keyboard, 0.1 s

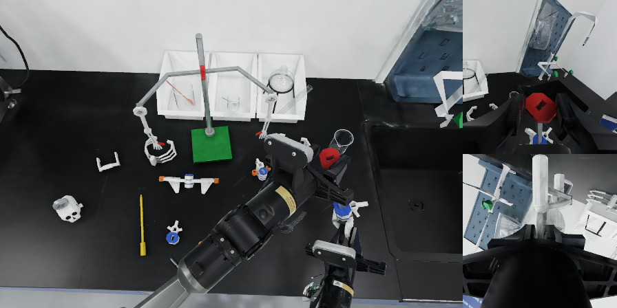R 268 689 167, 42 20 89, -85 42 31, 8. L 172 475 248, 72 18 67, 68 -38 -63, 40. Camera 839, 0 88 47, 100 0 0

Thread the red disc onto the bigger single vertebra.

R> x8 L> f1 x40
